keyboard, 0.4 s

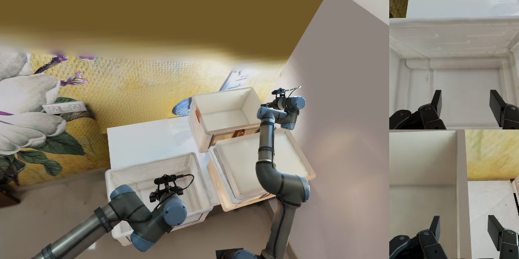R 636 1027 977, -18 78 60, 96 0 29, 58. L -13 955 324, -15 84 53, 96 -1 29, 58. Camera 1342, 11 81 57, 99 -13 0

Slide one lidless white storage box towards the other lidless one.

R> f41 w3 x1 L> x1
